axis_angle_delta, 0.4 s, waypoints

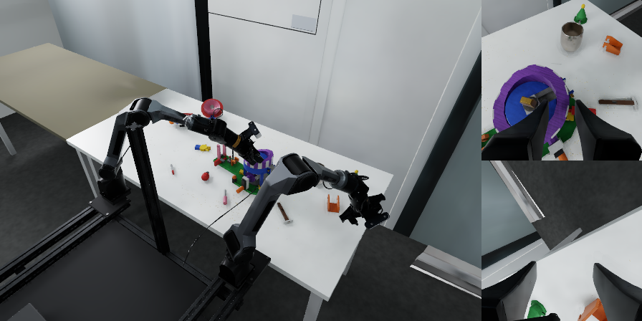R 419 -548 66, 40 -22 -89, -70 55 -45, 65. L 369 -121 170, 57 -41 -71, -58 -81 0, 31. Camera -458 -636 948, 63 45 -63, 59 -81 1

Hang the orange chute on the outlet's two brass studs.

right position: 1.5 8.9 0.9; rotation: 0.86 0.07 -0.50 30.1; gripper: 6.6
left position: 0.0 0.0 0.0; rotation: -0.25 -0.56 0.79 0.1; gripper: 3.0
